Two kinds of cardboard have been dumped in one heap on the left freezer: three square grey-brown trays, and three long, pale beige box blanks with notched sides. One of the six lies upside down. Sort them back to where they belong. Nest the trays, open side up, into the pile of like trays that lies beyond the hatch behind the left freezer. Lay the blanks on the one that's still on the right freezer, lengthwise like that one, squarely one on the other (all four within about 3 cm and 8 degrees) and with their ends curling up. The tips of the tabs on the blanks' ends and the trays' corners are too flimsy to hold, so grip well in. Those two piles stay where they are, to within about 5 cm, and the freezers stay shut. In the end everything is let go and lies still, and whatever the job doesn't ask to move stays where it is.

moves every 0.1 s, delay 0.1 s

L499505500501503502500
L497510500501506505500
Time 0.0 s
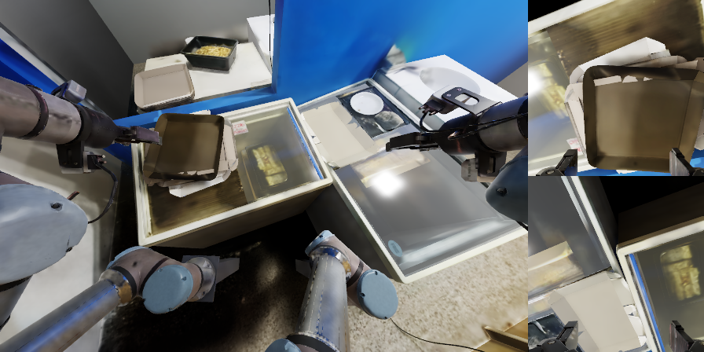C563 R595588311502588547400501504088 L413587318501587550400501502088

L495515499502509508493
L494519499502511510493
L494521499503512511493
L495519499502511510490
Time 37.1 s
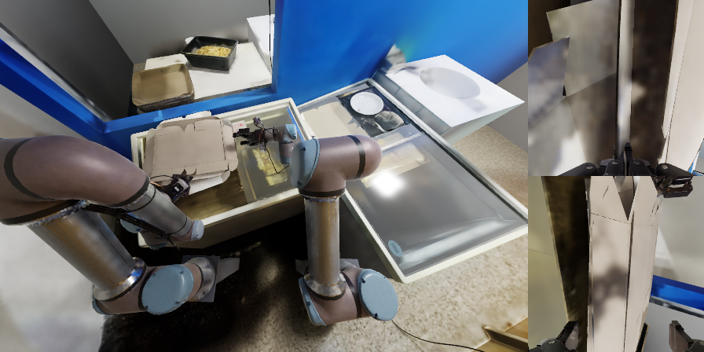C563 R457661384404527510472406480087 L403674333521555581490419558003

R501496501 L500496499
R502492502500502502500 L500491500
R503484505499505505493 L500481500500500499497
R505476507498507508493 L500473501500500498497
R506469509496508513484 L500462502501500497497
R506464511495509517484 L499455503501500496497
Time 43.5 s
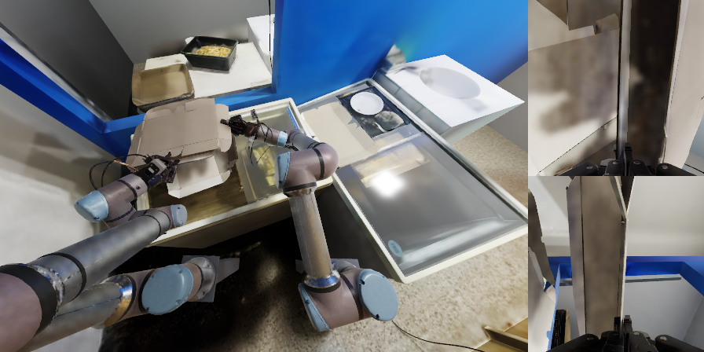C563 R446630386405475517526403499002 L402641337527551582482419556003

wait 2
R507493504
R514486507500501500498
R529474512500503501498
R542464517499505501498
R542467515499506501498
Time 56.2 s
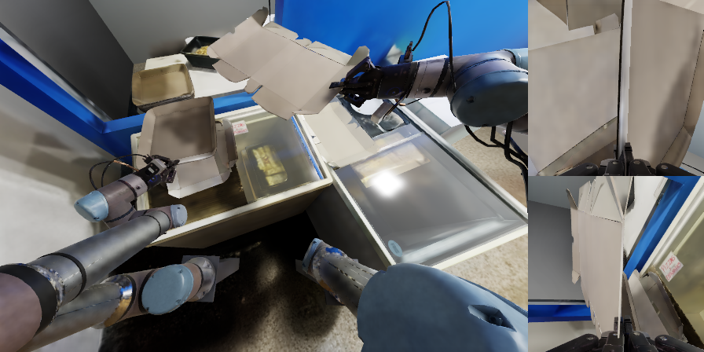C563 R554576360418535545534593490002 L402641337527551582482419556003

R608594562497513500498
R583573544497510500498
R610601548497513501498
R585580534497510501498
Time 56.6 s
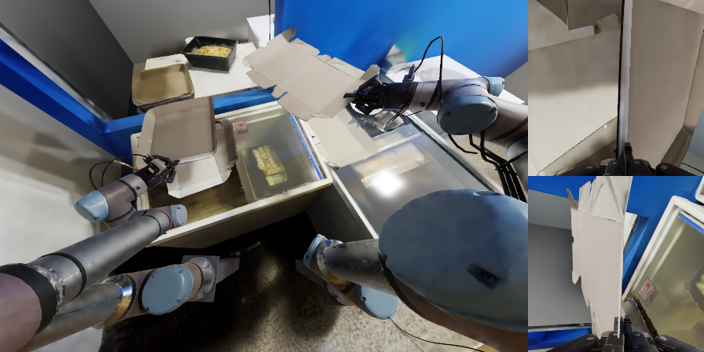C563 R574593372422536551533593486002 L402641337527551582482419556003

R611609534496514501498
R585586523497511500498
R608615519496514500498
R582590512497510500498
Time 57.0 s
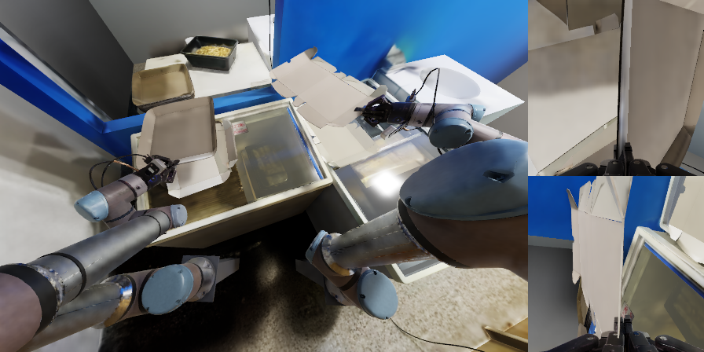C563 R598615381427537558531593480002 L402641337527551582482419556003

R599614505497513501498
R574588501498510501498
R584606494497512501498
R562580493498509501498
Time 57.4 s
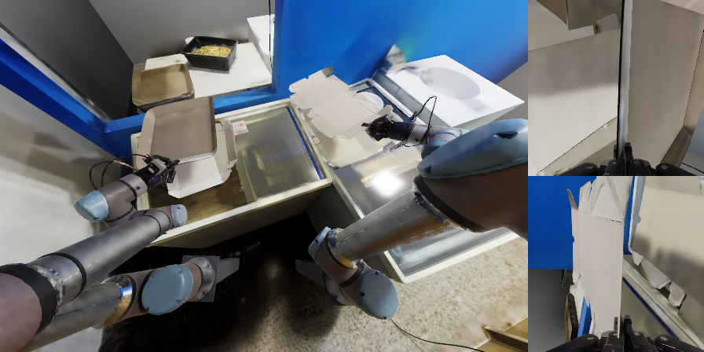C563 R620639383433538564528593475002 L402641337527551582482419556003

R566591487497510501498
R562589484497510501498
R552577484497509501498
R536557487498506501498
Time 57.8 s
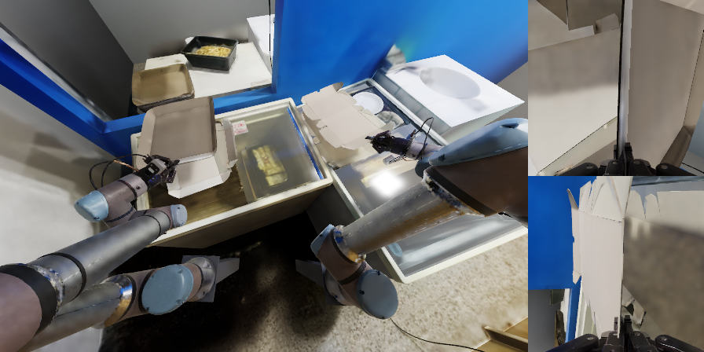C563 R636660380438539568526592471002 L402641337527551582482419556003

R521536491499504501498
R510520494
R504510496
R502505498
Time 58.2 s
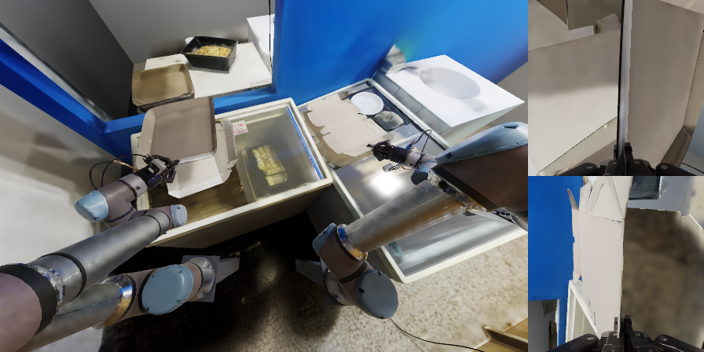C563 R643671378441539571524592469002 L402641337527551582482419556003

R500503499
hold
hold
hold
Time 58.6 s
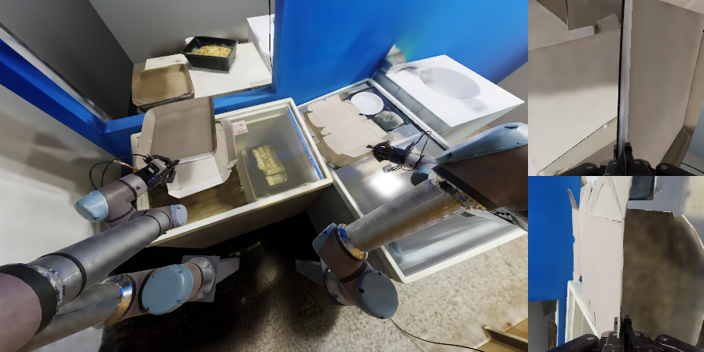C563 R644672377441539571523592469002 L402641337527551582482419556003

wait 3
R496503498
R493508496
R489512494
R487515493
R486516492500500499498
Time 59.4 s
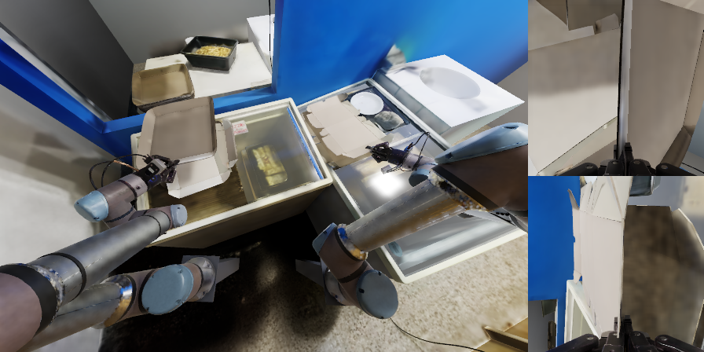C563 R642673377441539571523592469002 L402641337527551582482419556003

R486516492
R486516493
R487516493
R488515494
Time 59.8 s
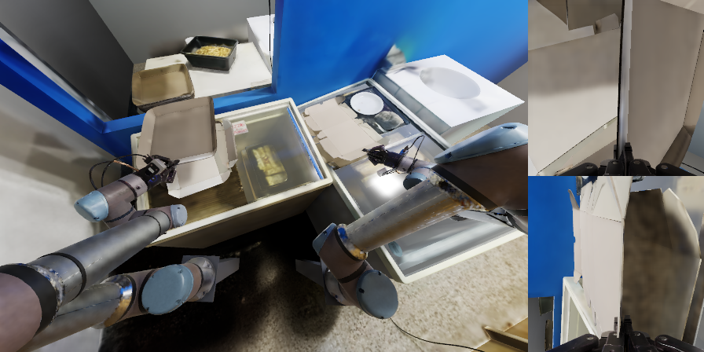C563 R639677375441539571524592469002 L402641337527551582482419556003

R489513494
R490512494
R491511495
R492509496
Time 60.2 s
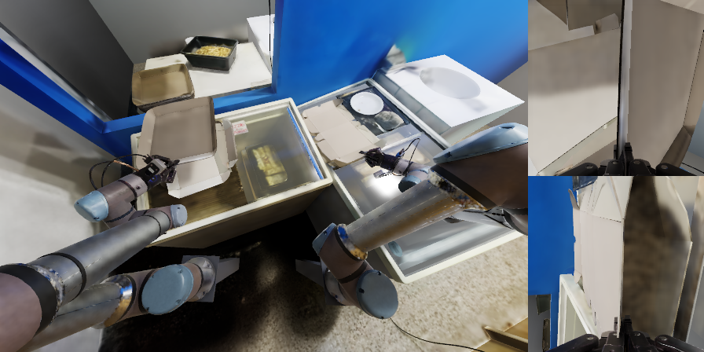C563 R636680373441539571524592469002 L402641337527551582482419556003

R494509497
R496509498
R498509499
R499509499
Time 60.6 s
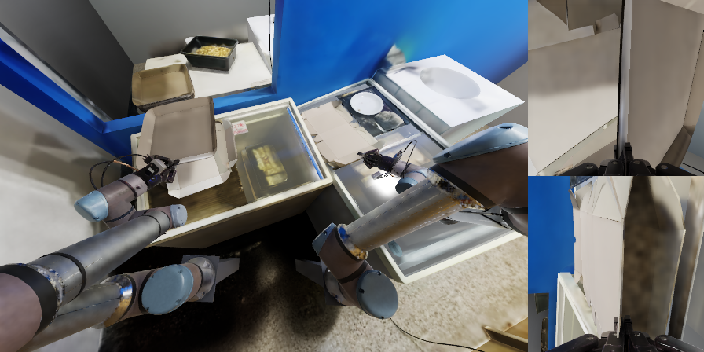C563 R635682373441539571524592469002 L402641337527551582482419556003

R499508500
R499508500
R500507500
R500507500
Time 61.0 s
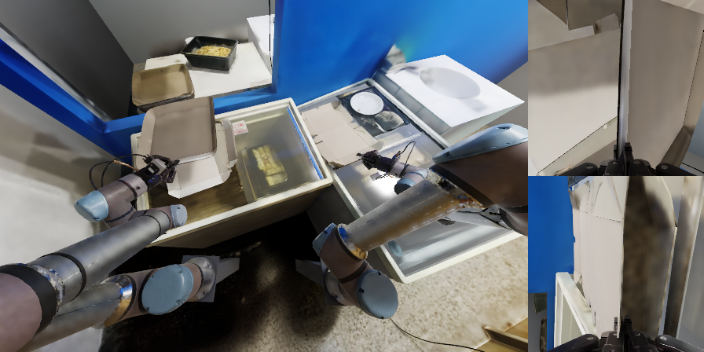C563 R635684373441539571524592469002 L402641337527551582482419556003

R500506500
R500505500
R500505500
R500505500
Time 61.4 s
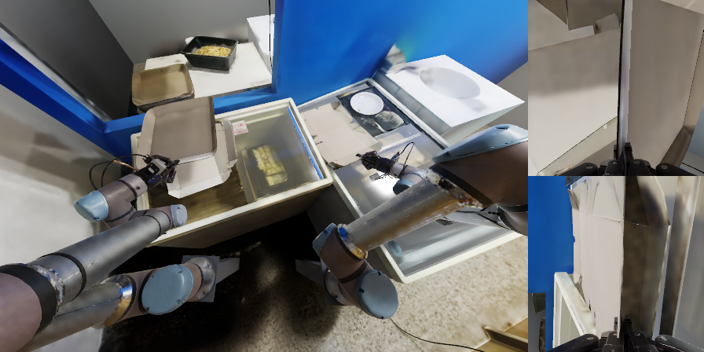C563 R634685373441539571524592469002 L402641337527551582482419556003

R500505500
R500505500
R500504500
R500504500
